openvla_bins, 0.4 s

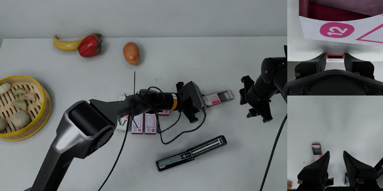R 324 40 800, 3 45 89, 28 85 -44, 39. L 200 22 883, 83 2 55, -27 -86 43, 36. Camera 830, -3 -43 -90

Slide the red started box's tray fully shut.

126 108 150 128 128 129 129 128 128 128 128 128 129 90
